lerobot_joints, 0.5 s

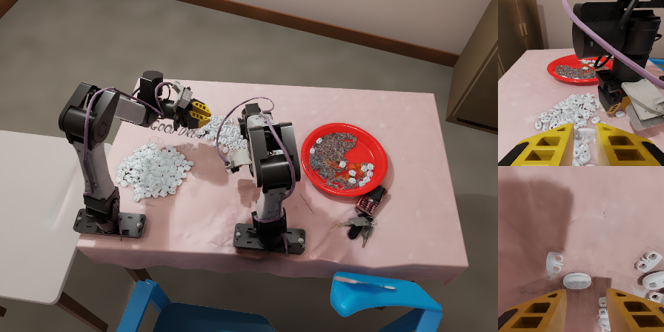R joints 15 86 42 -46 4 -89, 216 -185 24, 2 -8 -100, 97 25 0, 30. L joints -14 104 45 31 79 27, 307 -14 149, -7 -99 -9, -100 7 2, 16. Camera -462 -222 1162, 52 6 -85, 10 -99 0
{"right_j1.pos": 15.2, "right_j2.pos": 86.3, "right_j3.pos": 42.2, "right_j4.pos": -46.1, "right_j5.pos": 4.5, "right_j6.pos": -89.2, "right_grip.pos": 31, "left_j1.pos": -14.1, "left_j2.pos": 104.5, "left_j3.pos": 45.5, "left_j4.pos": 31.0, "left_j5.pos": 78.8, "left_j6.pos": 26.5, "left_grip.pos": 17}

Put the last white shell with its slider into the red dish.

{"right_j1.pos": 15.4, "right_j2.pos": 86.3, "right_j3.pos": 42.2, "right_j4.pos": -46.7, "right_j5.pos": 4.6, "right_j6.pos": -89.1, "right_grip.pos": 32, "left_j1.pos": -14.1, "left_j2.pos": 104.5, "left_j3.pos": 45.5, "left_j4.pos": 31.0, "left_j5.pos": 78.8, "left_j6.pos": 26.5, "left_grip.pos": 11}
